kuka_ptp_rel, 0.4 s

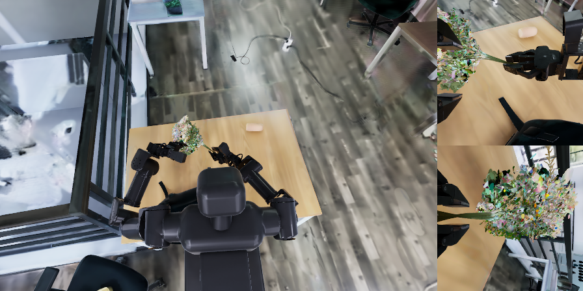R joints -14 -18 39 -89 -18 22 12, 521 25 161, 62 66 -41, 73 -68 0, 23. L joints -11 43 -15 -111 -26 -5 -74, 465 180 285, 33 -51 -79, -76 35 -55, 59. Camera -156 6 1469, 48 -2 -88, -6 -100 -1

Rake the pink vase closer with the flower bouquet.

R: PTP_REL {A1 -1.77, A2 0.32, A3 -4.63, A4 5.51, A5 -1.56, A6 -1.25, A7 -3.77}
R: GRIP(0.0)
L: PTP_REL {A1 -0.08, A2 -0.08, A3 -0.06, A4 0.07, A5 0.00, A6 0.00, A7 0.03}
L: GRIP(60.1)
